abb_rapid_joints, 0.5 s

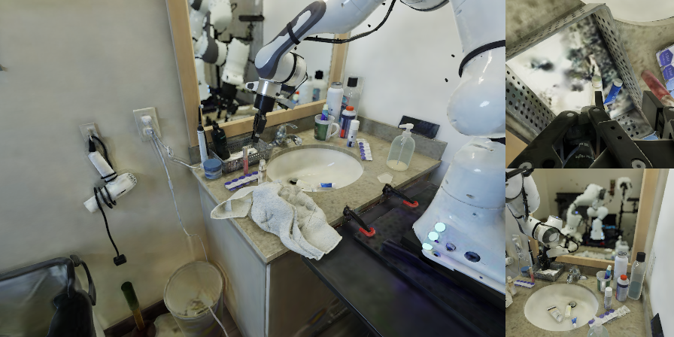R joints -17 37 26 -104 7 138 -65, 645 127 108, -2 34 -94, -88 44 18, 42. Camera -99 616 512, 72 -46 -52, -55 -84 -1
MoveAbsJ [-17.4,37.3,25.6,-103.8,7.3,138.1,-65.1], vmax, fine, tool0;
g_MoveTo 42.4;

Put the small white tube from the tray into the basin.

MoveAbsJ [-14.9,43.2,24.8,-95.0,4.7,133.9,-66.4], vmax, fine, tool0;
g_MoveTo 41.8;
